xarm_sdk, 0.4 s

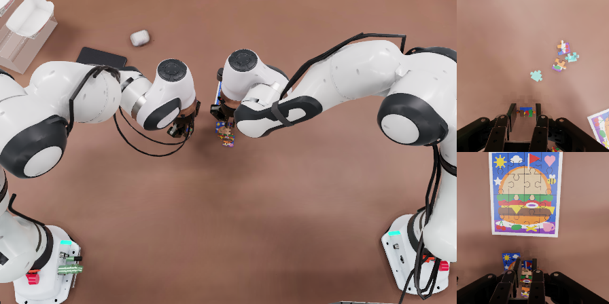R 375 -9 30, 0 8 -100, -13 -99 -8, 19. L 358 126 34, 0 -1 -100, 81 -59 0, 28. Camera -187 17 1302, 34 -1 -94, -3 -100 0
right.set_servo_cartesian([375.2, -8.6, 30.0, -175.5, 0.6, -7.4])
right.set_gripper_position(191)
left.set_servo_cartesian([357.9, 125.5, 33.7, 179.8, 0.4, 53.7])
left.set_gripper_position(274)

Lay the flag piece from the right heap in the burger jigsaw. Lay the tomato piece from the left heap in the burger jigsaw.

right.set_servo_cartesian([380.4, -4.5, 23.7, -176.9, 0.2, -8.4])
right.set_gripper_position(188)
left.set_servo_cartesian([345.4, 127.2, 28.9, 180.0, 0.1, 76.8])
left.set_gripper_position(268)
